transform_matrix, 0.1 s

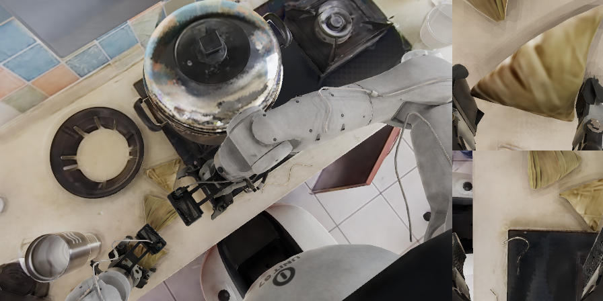R 310 53 165, -3 63 -78, 100 4 0, 116. L 279 278 19, 18 -16 -97, -97 -19 -15, 93. Camera 248 16 870, 16 -11 -98, -56 -83 0
right matrix: -0.027 0.999 -0.027 0.310 0.778 0.038 0.627 0.053 0.627 -0.004 -0.779 0.165; gripper: 0.116
left matrix: 0.158 -0.970 0.183 0.279 -0.969 -0.188 -0.161 0.278 0.190 -0.152 -0.970 0.019; gripper: 0.093

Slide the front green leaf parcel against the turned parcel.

right matrix: -0.027 0.999 -0.027 0.310 0.779 0.038 0.626 0.052 0.626 -0.004 -0.779 0.165; gripper: 0.117
left matrix: 0.316 -0.926 0.206 0.271 -0.928 -0.347 -0.137 0.263 0.198 -0.148 -0.969 0.018; gripper: 0.083
